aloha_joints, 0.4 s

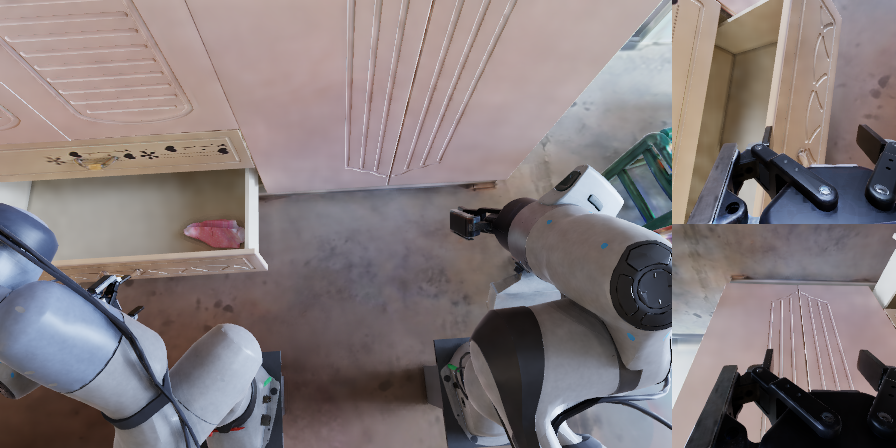R joints 6 -87 11 -164 7 108 8, 247 -202 805, 50 1 -86, -1 100 0, 88. L joints 47 34 21 -141 -81 121 51, 251 553 339, 62 -39 -68, -78 -15 -61, 88. Camera 31 47 1445, 31 -1 -95, -7 -100 -1
[0.813, 0.596, 0.371, -2.460, -1.408, 2.107, 0.891, 1.00, 0.097, -1.517, 0.199, -2.858, 0.130, 1.878, 0.146, 0.99]

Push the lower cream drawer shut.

[1.047, 0.912, 0.275, -2.268, -1.752, 1.913, 1.373, 1.00, 0.097, -1.517, 0.199, -2.858, 0.130, 1.878, 0.146, 1.00]
